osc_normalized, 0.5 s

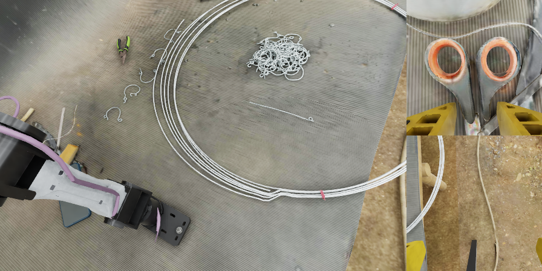R 276 -336 306, 46 0 -89, -1 -100 0, 94. L -41 650 45, 1 57 -82, 100 -2 0, 34. Camera 53 14 568, 29 40 -87, 47 -85 -24

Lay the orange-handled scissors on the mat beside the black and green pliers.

[0.000, 0.000, 0.000, 0.000, 0.000, 0.000, -1.00, 0.013, 0.023, 0.180, 0.466, -0.003, -0.001, 1.00]
